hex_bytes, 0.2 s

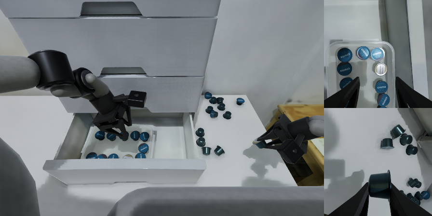R 326 442 278, -45 87 20, -62 -47 63, 25. L -107 390 289, 38 91 -13, -10 -10 -99, 48. Base. Camera 589, 0 72 70, 100 0 0

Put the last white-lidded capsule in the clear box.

8FB9077FB7AE8646F9C069A97DF81B803885843763800800800
